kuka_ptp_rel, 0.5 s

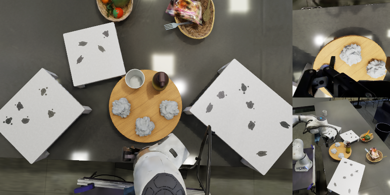R joints 1 -47 -1 -154 5 109 -1, 311 19 247, 3 9 -100, 4 100 9, 87. Camera 425 20 899, 8 2 -100, 8 -100 -1

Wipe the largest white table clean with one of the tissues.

PTP_REL {A1 0.78, A2 12.86, A3 2.04, A4 1.03, A5 -1.77, A6 11.08, A7 -1.02}
GRIP(88.0)
